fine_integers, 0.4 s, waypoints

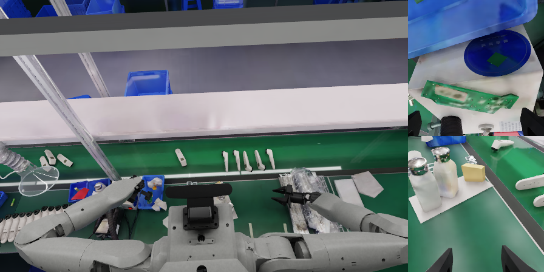R 354 -393 163, 33 87 -37, 94 -35 1, 42. L 424 396 142, 16 37 -91, -92 40 0, 85. Camera -88 -16 1400, 57 -1 -82, -5 -100 -2
35430,-39315,16313,-17886,-12437,-12172,4159,42350,39617,14248,-15233,23168,3220,8481

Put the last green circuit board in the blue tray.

35433,-39314,16315,-17875,-12440,-12193,4192,42959,38770,15486,-21120,20076,3090,8494
